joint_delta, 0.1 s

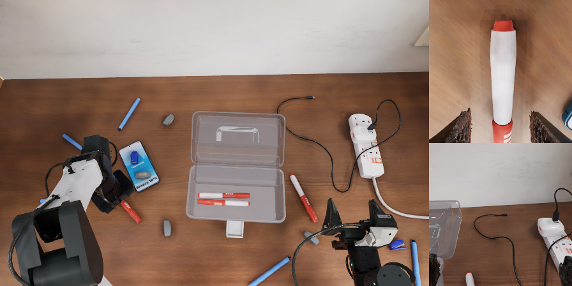R joints -1 1 1 -4 1 4, 245 -250 190, 100 -1 -6, -1 -100 -6, 91. L joints 13 108 65 -48 -2 -30, 309 330 23, -1 2 -100, 69 -72 -2, 43. Camera 58 47 878, 45 1 -89, 0 -100 -2

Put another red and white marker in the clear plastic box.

L501501487505511500501
